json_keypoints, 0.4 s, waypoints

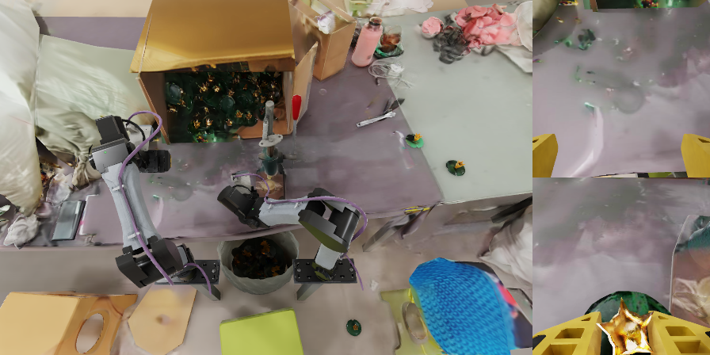R 270 53 91, 78 16 -60, 20 -98 0, 25. L 269 312 285, 52 0 -85, 1 -100 0, 75. Camera -192 -19 1002, 49 -2 -87, -1 -100 1
{"right": {"points": [175.7, 34.1, 163.0, 265.2, 75.1, 90.7, 274.1, 30.7, 90.8]}, "left": {"points": [206.7, 311.8, 387.7, 269.3, 264.6, 285.1, 268.8, 359.9, 285.3]}}

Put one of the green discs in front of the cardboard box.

{"right": {"points": [295.4, 127.8, 139.6, 379.8, 190.0, 80.2, 390.0, 172.8, 80.2]}, "left": {"points": [206.6, 311.7, 387.9, 269.4, 264.6, 285.4, 268.9, 359.9, 285.6]}}
